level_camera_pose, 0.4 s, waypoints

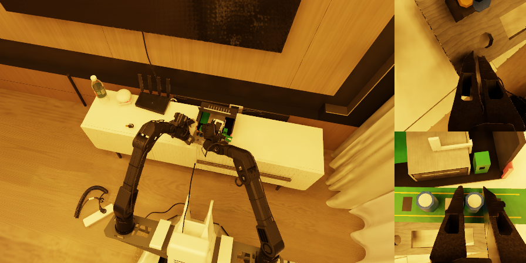R 122 1207 696, 31 62 72, 91 1 -40, 15. L -16 1279 697, 55 82 17, 60 -25 -76, 0. Camera 1320, 1 86 51, 100 -1 0
R531802424531562572591501460015 L496820424555582517560475424000

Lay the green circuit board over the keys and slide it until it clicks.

R526805426529560574593501463000 L495821424554583517561477424000
